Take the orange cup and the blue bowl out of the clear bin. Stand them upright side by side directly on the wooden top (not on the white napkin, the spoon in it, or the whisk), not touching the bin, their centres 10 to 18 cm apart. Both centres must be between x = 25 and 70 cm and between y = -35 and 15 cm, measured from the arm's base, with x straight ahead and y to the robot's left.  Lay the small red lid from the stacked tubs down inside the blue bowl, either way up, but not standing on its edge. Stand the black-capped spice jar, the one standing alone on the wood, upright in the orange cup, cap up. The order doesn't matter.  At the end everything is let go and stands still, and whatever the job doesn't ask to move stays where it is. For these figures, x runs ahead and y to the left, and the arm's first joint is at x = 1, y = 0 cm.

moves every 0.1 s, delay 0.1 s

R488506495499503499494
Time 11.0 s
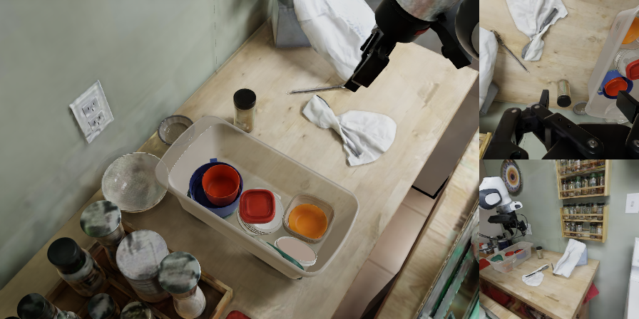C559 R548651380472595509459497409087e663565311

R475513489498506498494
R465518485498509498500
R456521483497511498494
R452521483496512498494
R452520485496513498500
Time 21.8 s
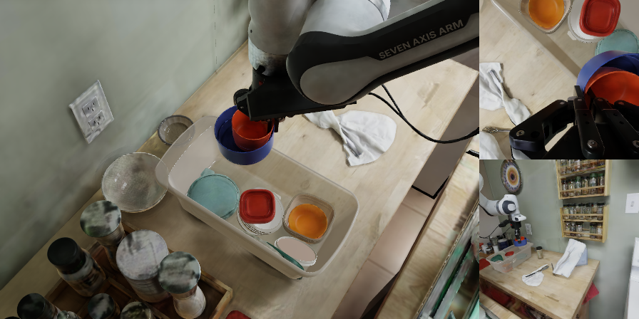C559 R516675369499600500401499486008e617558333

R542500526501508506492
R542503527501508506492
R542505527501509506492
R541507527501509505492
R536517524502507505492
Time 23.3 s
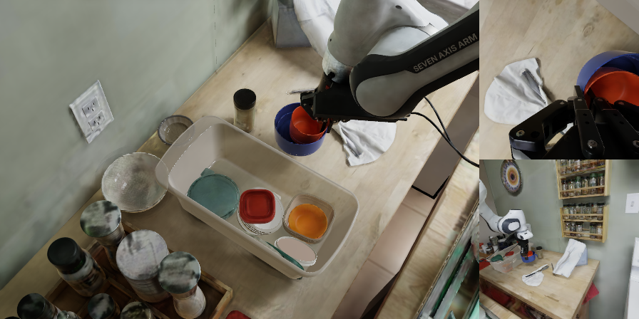C559 R543698384493600501400493506008e621558335

R495539505
R495534506
R495526506
R495521506
R495514507
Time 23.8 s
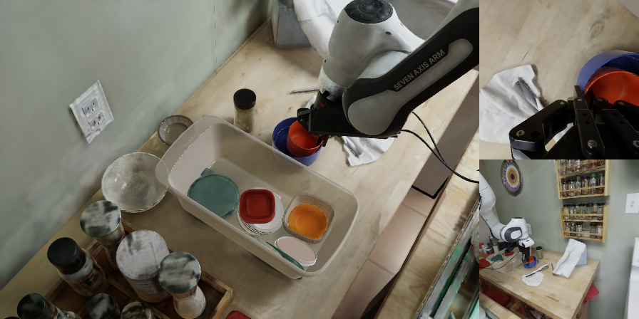C559 R543710384493600500400493507008e612560342

R495509507
R495506507502498501492
R494505507502498501492
R495504507502498501518
R495504507502498501518
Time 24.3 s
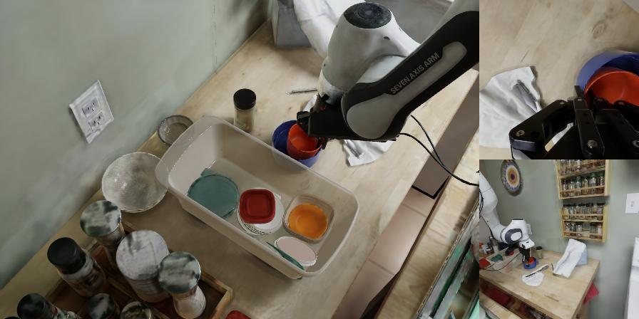C559 R543712384493600500400493506008e611561343

R496504506501498501517
R497504505501499500509
R498504503
R499503502
hold
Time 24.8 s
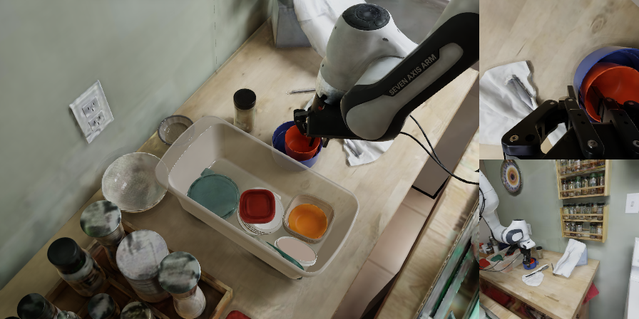C559 R542713385492600502400492504026e609562344

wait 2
R500498499
R500498499
R501492499
R501486499500501498500
R501467499500500496500
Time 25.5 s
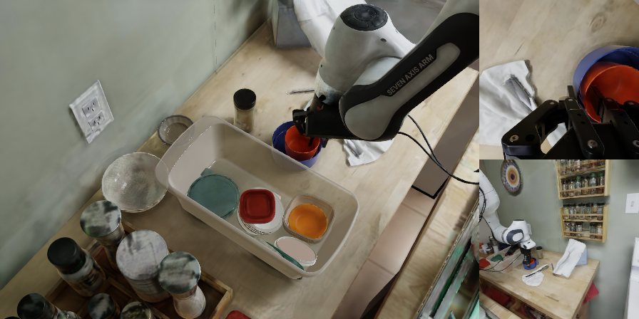C559 R541713386492600502400492504026e610561344

R502450498499500493500
R489449498499500493500
R478456497500500495500
R473470495500500496500
R473486493499500497494
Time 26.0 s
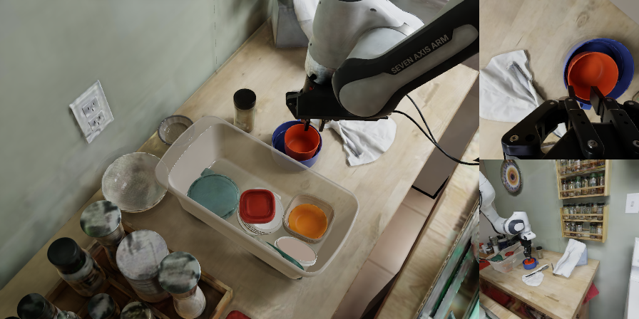C559 R537700388497600502400497504026e614560340

R476496493498500497494
R479502494498500497500
R481505495498500497500
R484505495498500498500
R486504494498500498500
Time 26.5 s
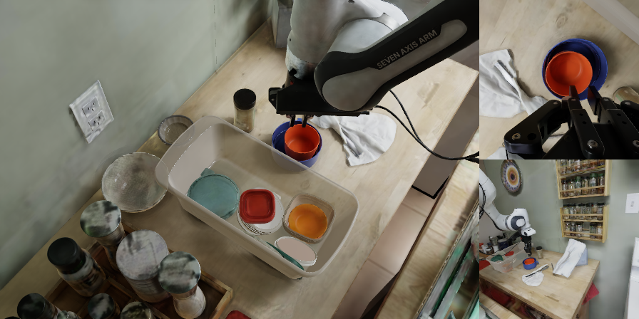C559 R529697387498600503400498505020e612560341

R487503494
R488502494
R488501494
R491501493498500498500
R494501493498500498500
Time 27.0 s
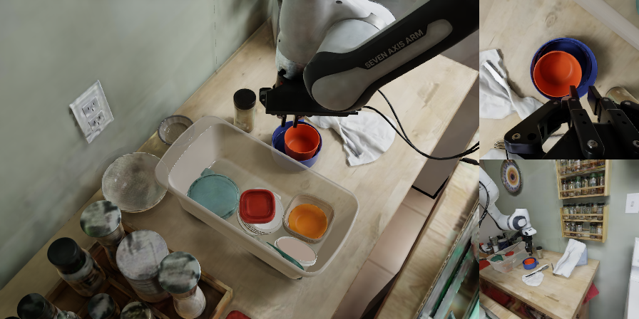C559 R525698388497600503400497505020e608562343

R497501493498500497500
R498500492498500497500
R498500492
R498500493
R499500496
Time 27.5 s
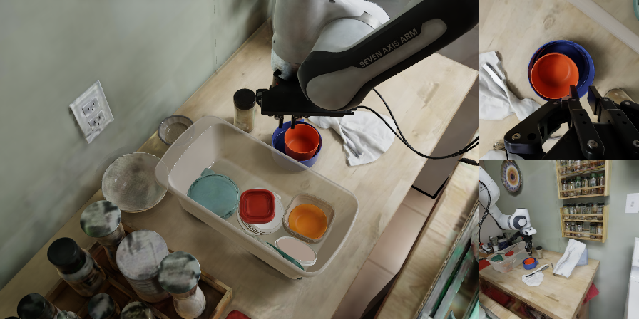C559 R524698387499600502400499505020e607562344

hold
hold
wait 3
R501514498
R502527496
R501534496
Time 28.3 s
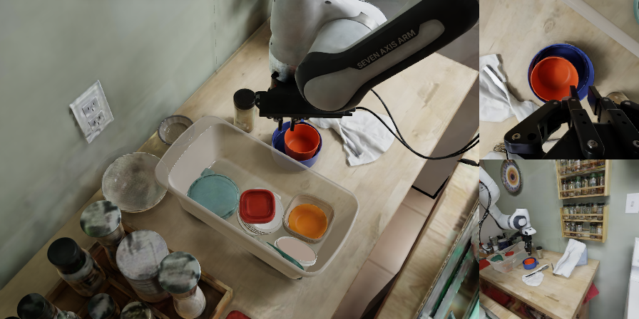C559 R524699386501600501400501505020e606563344

R500536498
R499531499
R499524500
R499516501502499502500
R499510502502499503500
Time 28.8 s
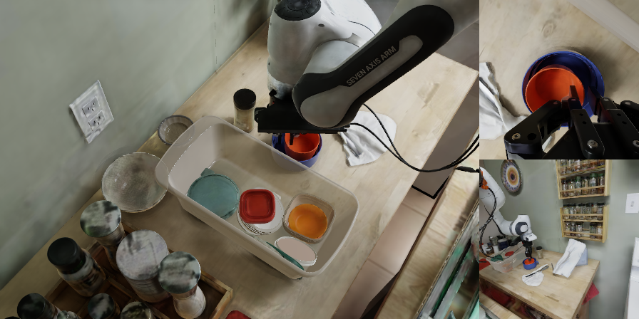C559 R524710384502600499400502505020e601566349

R499505502502499503500
R500502502502500502500
R500501502502499502500
R501501502502499502500
R500501502502499502480
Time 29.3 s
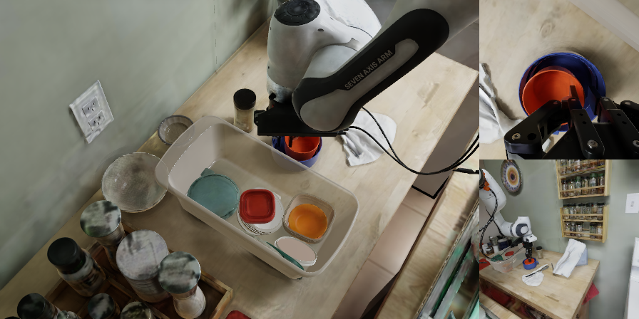C559 R524712385501600499400501505020e599567349

R501501501502500502480
R502501500501500501483
R503501499501500501493
R503501499501500500495
R503501499500500500495
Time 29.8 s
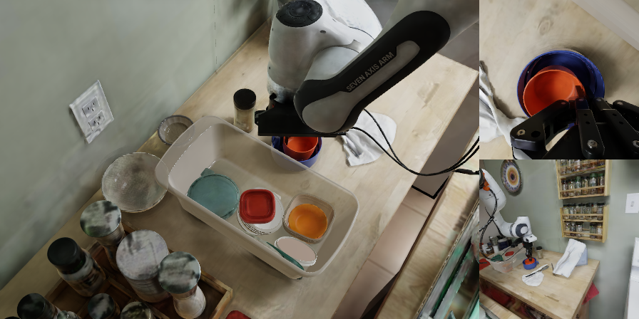C559 R523712385500600501400500505005e599566349

R503501499500500500495
R503501500
R503501500
R503501500
R503501500
R503496499
R504491499
R504479499
R504468498
R506453497
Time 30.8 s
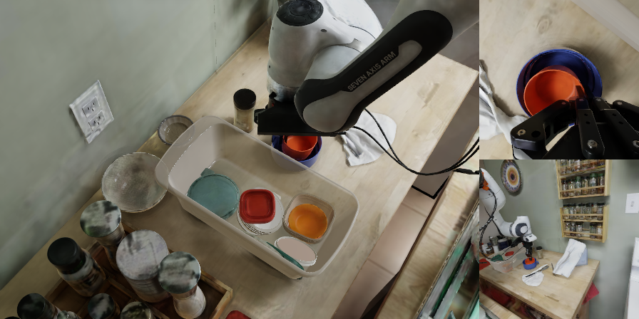C559 R523709386499600502400499504004e602565348

R507440496
R506449495
R505463494
R504479493
R504491492497499499496
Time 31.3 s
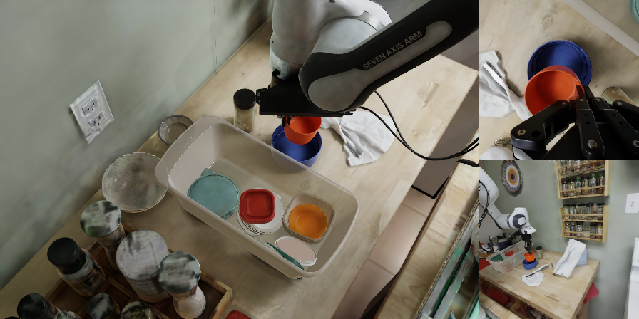C559 R523695387499600504400499506004e608561342

R504496492496499499496
R503496493497499500496
R502496496
R501496499
R502497500
